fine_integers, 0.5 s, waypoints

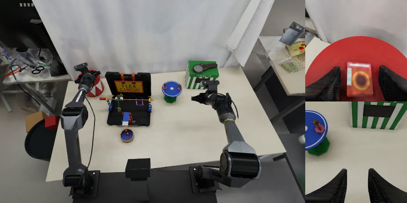R 368 -334 233, 64 -2 -77, -3 -100 0, 26. L 632 370 139, 67 37 -65, 48 -88 0, 49. Camera -112 -33 950, 54 -3 -84, -5 -100 0
36754,-33381,23302,29394,-467,10639,2594,63207,37047,13922,-25932,-6689,-11964,4893

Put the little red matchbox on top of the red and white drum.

36744,-33388,23313,29386,-447,10637,2670,53968,37121,22137,-26278,-6268,-11706,5000
